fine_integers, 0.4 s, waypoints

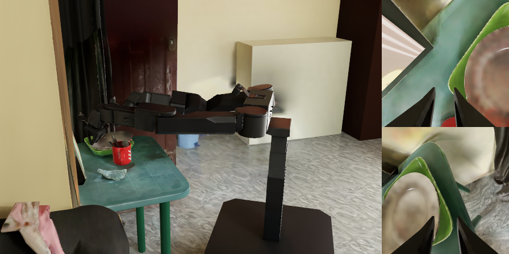R 844 -14 80, 43 54 -72, 22 -84 -50, 31. L 830 268 93, 33 -12 -94, -17 -98 6, 25. Base. Camera -67 1862 813, 24 -91 -34, -97 -26 0
84443,-1411,8007,-24868,-1135,-6623,3058,83046,26816,9304,29916,-2418,5301,2513,0,0,0

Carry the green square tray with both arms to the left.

84079,225,4254,-24850,-1047,-6508,3029,82967,24995,4672,29871,-2475,5124,2592,0,0,1
